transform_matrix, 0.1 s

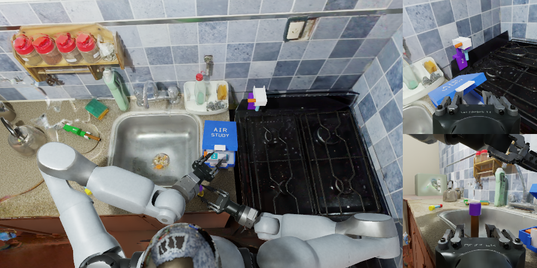R 285 -22 63, 53 85 -3, 85 -53 0, 41. L 388 -95 170, 70 -55 -46, -68 -72 -16, 39. Camera 21 -42 1143, 43 1 -90, -3 -100 -2
right matrix: 0.019 0.849 0.528 0.285 0.026 -0.529 0.848 -0.022 0.999 -0.003 -0.033 0.063; gripper: 0.041
left matrix: 0.238 -0.676 0.698 0.388 -0.420 -0.720 -0.553 -0.095 0.876 -0.161 -0.455 0.170; gripper: 0.039

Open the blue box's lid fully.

right matrix: 0.012 0.849 0.529 0.285 0.019 -0.529 0.849 -0.022 1.000 0.000 -0.023 0.063; gripper: 0.000
left matrix: 0.238 -0.676 0.697 0.387 -0.420 -0.719 -0.554 -0.096 0.876 -0.161 -0.455 0.170; gripper: 0.000
